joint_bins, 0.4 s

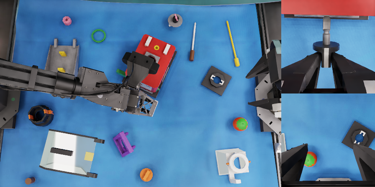R joints 7 -52 48 -3 64 6, -10 -266 225, 0 49 -87, 100 0 0, 59. L joints -8 22 7 11 56 -80, -4 19 65, 22 -10 -97, -37 -93 1, 11. Camera -153 3 790, 22 -1 -97, 1 -100 1

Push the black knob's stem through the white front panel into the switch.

128 128 128 128 128 128 223 131 129 127 128 128 131 0
